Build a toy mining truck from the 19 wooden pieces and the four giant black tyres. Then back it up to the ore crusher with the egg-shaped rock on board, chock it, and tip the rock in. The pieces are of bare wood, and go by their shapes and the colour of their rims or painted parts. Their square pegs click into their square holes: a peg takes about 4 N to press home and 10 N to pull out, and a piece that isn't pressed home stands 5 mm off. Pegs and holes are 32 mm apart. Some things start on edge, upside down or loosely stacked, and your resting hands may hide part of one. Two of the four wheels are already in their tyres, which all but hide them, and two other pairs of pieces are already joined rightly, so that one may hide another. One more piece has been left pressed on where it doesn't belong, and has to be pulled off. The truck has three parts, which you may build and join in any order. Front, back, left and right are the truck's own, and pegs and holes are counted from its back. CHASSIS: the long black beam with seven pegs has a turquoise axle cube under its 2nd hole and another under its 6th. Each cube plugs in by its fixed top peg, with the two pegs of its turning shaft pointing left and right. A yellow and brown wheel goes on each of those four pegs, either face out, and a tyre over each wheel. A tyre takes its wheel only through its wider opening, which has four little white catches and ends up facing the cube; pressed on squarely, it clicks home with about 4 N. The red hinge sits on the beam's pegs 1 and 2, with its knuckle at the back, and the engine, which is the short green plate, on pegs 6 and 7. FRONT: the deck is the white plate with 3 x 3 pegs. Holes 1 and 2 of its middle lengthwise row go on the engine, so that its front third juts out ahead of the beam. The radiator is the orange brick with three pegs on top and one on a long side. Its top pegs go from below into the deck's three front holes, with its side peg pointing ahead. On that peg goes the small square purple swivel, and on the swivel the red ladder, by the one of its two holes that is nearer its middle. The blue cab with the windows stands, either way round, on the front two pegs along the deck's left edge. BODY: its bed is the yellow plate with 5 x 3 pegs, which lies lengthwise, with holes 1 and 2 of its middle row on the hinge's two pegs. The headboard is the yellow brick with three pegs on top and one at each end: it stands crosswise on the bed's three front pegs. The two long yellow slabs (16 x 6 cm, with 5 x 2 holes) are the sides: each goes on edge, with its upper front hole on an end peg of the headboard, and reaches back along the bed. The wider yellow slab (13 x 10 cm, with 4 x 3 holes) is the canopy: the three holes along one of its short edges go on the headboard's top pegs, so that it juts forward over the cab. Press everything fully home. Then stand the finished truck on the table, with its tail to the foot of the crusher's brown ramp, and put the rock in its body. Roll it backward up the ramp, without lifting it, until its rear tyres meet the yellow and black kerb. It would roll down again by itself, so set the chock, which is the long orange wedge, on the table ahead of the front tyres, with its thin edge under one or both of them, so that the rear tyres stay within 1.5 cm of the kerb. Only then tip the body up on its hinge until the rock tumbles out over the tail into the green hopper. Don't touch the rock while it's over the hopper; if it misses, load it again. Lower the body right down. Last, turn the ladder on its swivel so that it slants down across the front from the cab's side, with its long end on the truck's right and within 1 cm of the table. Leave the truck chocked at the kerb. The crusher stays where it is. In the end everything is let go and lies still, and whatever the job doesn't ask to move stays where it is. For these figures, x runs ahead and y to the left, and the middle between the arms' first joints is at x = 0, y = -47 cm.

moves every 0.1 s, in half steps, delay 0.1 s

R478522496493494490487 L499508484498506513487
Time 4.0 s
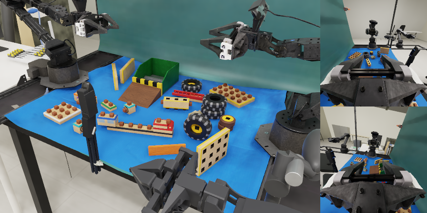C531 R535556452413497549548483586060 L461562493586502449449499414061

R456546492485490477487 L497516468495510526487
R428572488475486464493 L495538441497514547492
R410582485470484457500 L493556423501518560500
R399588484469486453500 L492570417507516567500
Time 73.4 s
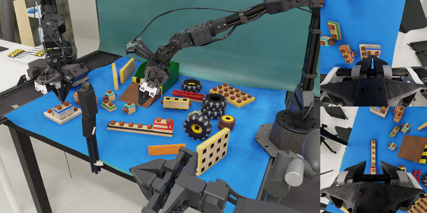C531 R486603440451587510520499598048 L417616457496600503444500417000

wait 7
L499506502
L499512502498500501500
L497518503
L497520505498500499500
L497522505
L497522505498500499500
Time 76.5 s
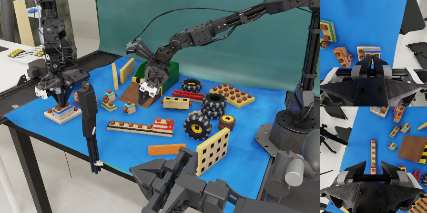C531 R486603440451587510520499598048 L416622457497600499444497417000

L501508502
L501508502
L501508502
L501508502
L501508502
L501508502
L501508502
L501508502
L501508502
L501508502
L501508502
L501508502
L501508502
L501508502
L501508502
L501508502
L501508502
L501508502
L502496501
L502486501
L504464501
L506444498
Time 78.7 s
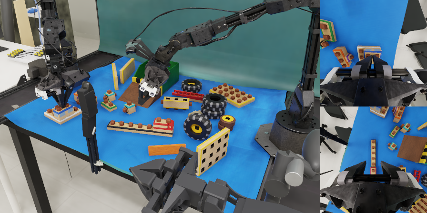C531 R486603440451587510520499598048 L416620459496600502444499417000

L506450492
L506468492
L505482490
L507486489
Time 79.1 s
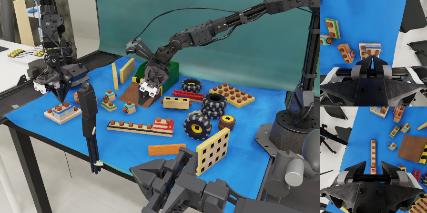C531 R486603440451587510520499598048 L416617459496600502444499417000

L507486489
L507486489
L507490494
L505494496
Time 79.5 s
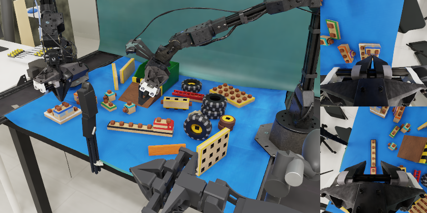C531 R486603440451587510520499598048 L416616458497600500444498417000

L504498499
hold
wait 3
L520490511499504498540
L540480521499508498540
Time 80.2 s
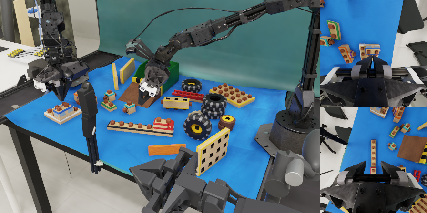C531 R486603440451587510520499598048 L418615458497600500443498418011

L559486537502510499537
L567498543502510499517
L570504544502512499505
L566512547504512499500
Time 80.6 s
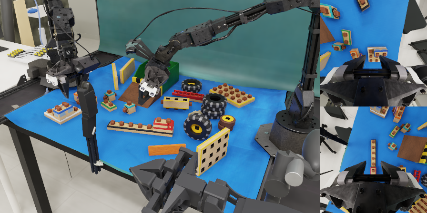C531 R486603440451587510520499598048 L430612464498600499437498422047

L565520549504512499500
L563526550504512501500
L556532548504510501500
L548536542505510503500
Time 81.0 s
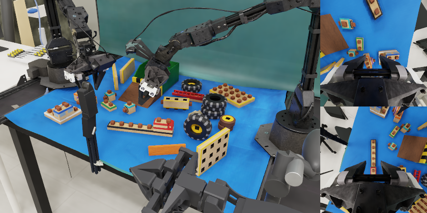C531 R486603440451587510520499598048 L442614471500600499432500427047

L537532533503508503500
L527530527503506503500
L520528523503506503500
L510524520505504503500
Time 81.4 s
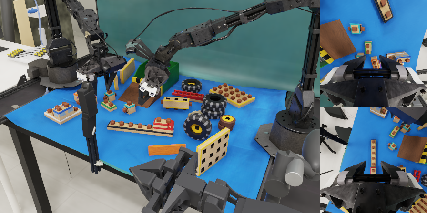C531 R486603440451587510520499598048 L449617475501600499428500430047

L505524517505504503500
L502526514503504503500
L502528514504502505500
L500526513504502505500
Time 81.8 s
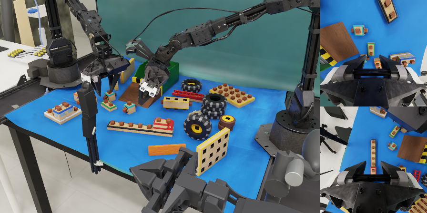C531 R486603440451587510520499598048 L452619477501600500427501431047

L500526513504502505500
L499524511
L495520512
L492516509
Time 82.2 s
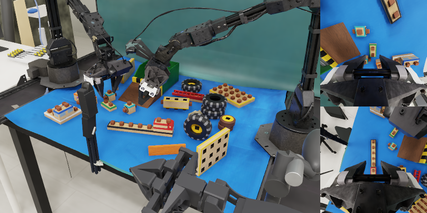C531 R486603440451587510520499598048 L453621478501600500427501432047

L490514507
L490514507
L490514507
L490514507
L491512505
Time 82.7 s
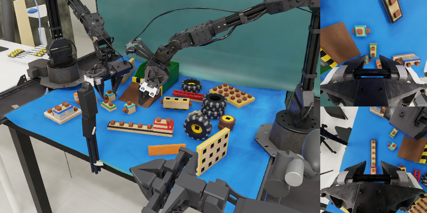C531 R486603440451587510520499598048 L453622478500600501427501432047

L494506502
L496504501
hold
hold
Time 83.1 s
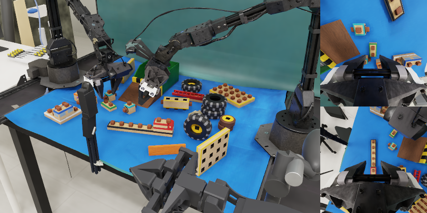C531 R486603440451587510520499598048 L452623479499600502427501432047

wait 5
L500512500
L499526498
L501534498
L502532499
L502528499
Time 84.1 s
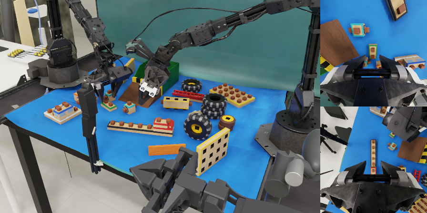C531 R486603440451587510520499598048 L452628479499600501427501432047

L500518500
L500514500
L500514500
L500516500
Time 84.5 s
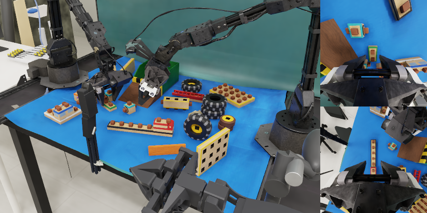C531 R486603440451587510520499598048 L452631479499600501427501432047

L498516501
L500516500
L500514500
L500508500
